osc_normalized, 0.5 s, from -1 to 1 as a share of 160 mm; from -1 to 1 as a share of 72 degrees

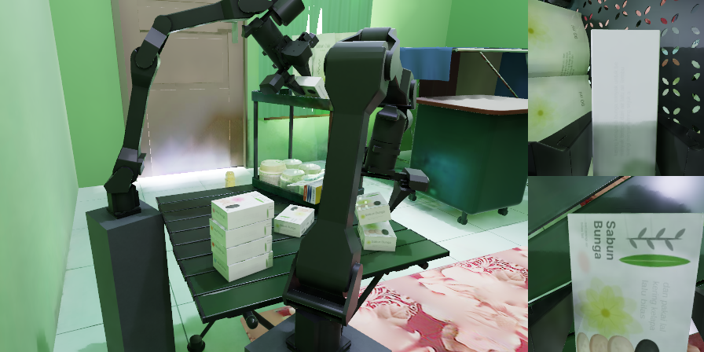R 314 -189 76, -6 11 -99, 65 -75 -12, 66. L 408 77 301, 63 -23 -74, -76 5 -65, 31. Camera -328 -551 373, 65 69 -31, 73 -69 0

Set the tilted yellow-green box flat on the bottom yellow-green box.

[0.081, -0.107, -0.062, 0.181, 0.079, -0.023, -0.37, 0.000, 0.000, 0.000, 0.000, 0.000, 0.000, 0.40]
